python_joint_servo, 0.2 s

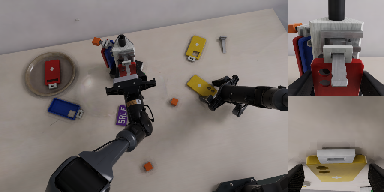R joints -26 114 -45 90 31 44, 382 -306 16, 52 38 -76, -58 81 1, 79. L joints -51 135 -79 -62 -57 34, 477 -8 133, 99 -1 -14, -1 -100 0, 59. Camera 116 11 764, 37 -8 -92, -21 -98 0
right.servo_j([-0.446, 1.988, -0.781, 1.577, 0.535, 0.764])
right.gripper.move(0.079)
left.servo_j([-0.893, 2.354, -1.385, -1.088, -0.993, 0.590])
left.gripper.move(0.059)

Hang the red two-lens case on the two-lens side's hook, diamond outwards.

right.gripper.move(0.076)
left.gripper.move(0.024)
